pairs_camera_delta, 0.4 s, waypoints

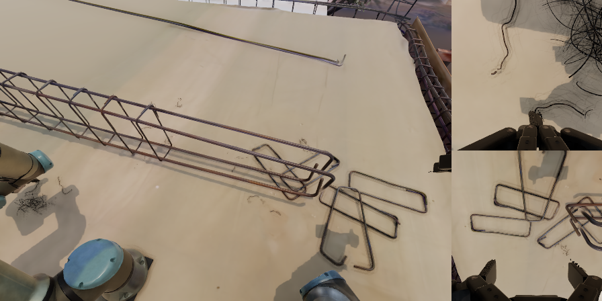R 498 48 448, 13 18 98, -96 -22 16, 87. L -806 123 878, -9 25 96, -53 81 -26, 1. Camera 800, 0 -62 -79

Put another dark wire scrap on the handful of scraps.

L: position x=+0 y=+0 z=+1 rotation rx=+0.0 ry=+0.0 rz=-0.1 grip=+31
